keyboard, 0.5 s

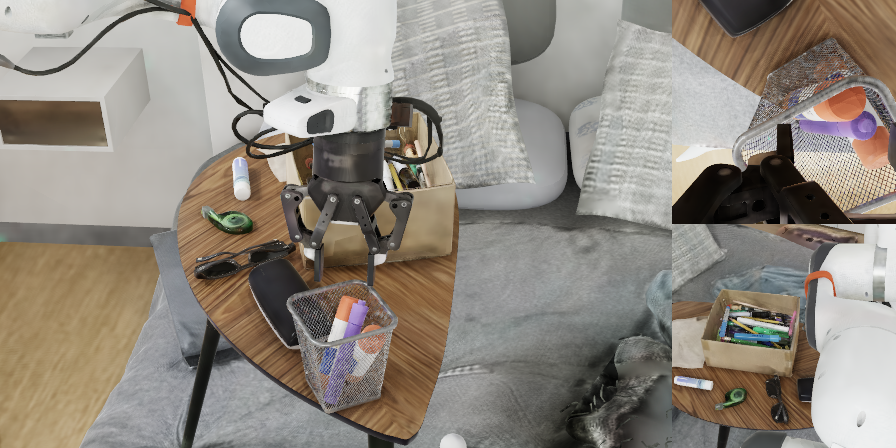R 5 686 1033, -3 98 -19, 99 1 -15, 54. Camera 820, 0 52 86, 100 1 0

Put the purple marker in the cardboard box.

> d1 f8 s11 k1 e1
